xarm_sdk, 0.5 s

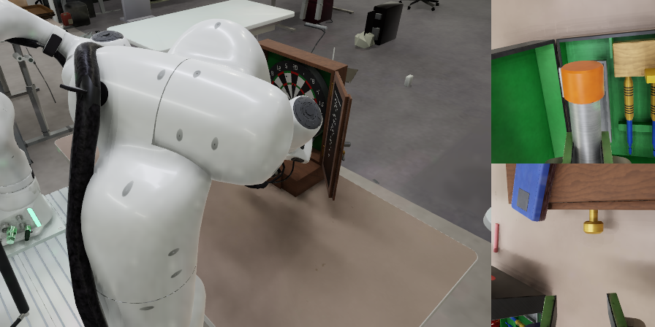R 494 -62 118, 16 65 -75, 6 -76 -64, 40. L 345 185 104, 20 -5 -98, -97 9 -20, 22. Camera -81 -697 720, 54 61 -58, 75 -66 0
right.set_servo_cartesian([494.1, -62.3, 117.6, -139.2, -9.3, -3.1])
right.set_gripper_position(415)
left.set_servo_cartesian([345.5, 185.1, 104.2, -168.2, -1.5, -95.4])
left.set_gripper_position(234)

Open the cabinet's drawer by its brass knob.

right.set_servo_cartesian([514.3, -46.1, 95.6, -146.9, -13.7, -5.9])
right.set_gripper_position(414)
left.set_servo_cartesian([356.3, 208.6, 54.2, -167.9, -0.4, -92.9])
left.set_gripper_position(0)
